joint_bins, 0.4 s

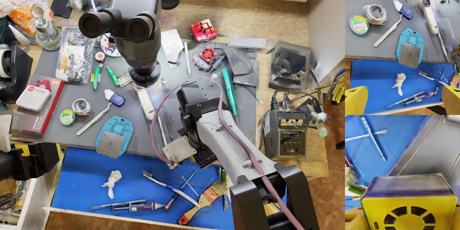R joints 25 117 80 -53 0 -102, 334 -74 19, -1 -1 -100, 79 61 -1, 63. L joints 33 64 51 -57 37 17, 247 269 176, 56 -35 -75, 1 -90 43, 75. Camera 128 -30 761, 37 5 -93, 12 -99 0

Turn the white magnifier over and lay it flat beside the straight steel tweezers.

129 132 142 116 128 137 152 128 128 128 128 128 128 201
